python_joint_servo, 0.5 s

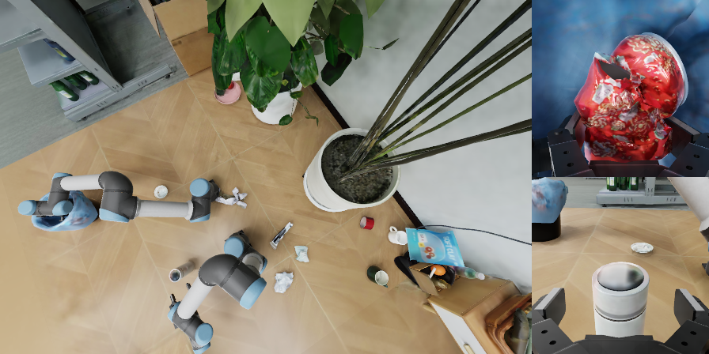R joints -339 -88 120 -72 -156 143, -343 -240 247, -4 97 -25, 100 5 0, 85. L joints -32 -43 58 -108 -90 0, -751 515 124, -4 3 -100, 53 85 1, 56. Camera 222 -190 1437, 12 19 -97, 85 -53 0
right.servo_j([-5.912, -1.537, 2.103, -1.258, -2.731, 2.490])
right.gripper.move(0.085)
left.servo_j([-0.558, -0.756, 1.008, -1.876, -1.575, 0.001])
left.gripper.move(0.056)

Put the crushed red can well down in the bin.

left.servo_j([-0.558, -0.742, 1.027, -1.893, -1.575, 0.001])
left.gripper.move(0.017)
